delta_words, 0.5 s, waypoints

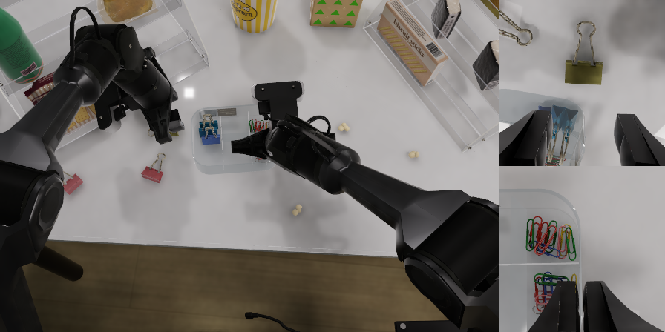R 50 806 354, -3 91 42, 100 -1 8, 2. L -127 785 404, 25 97 7, -23 -1 97, 41. Camera 850, 0 93 36, 100 0 0

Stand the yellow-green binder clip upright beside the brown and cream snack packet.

R down 1 tipaway 0 close 2 L left 6 down 12 ccw 1 tipleft 1 open 1
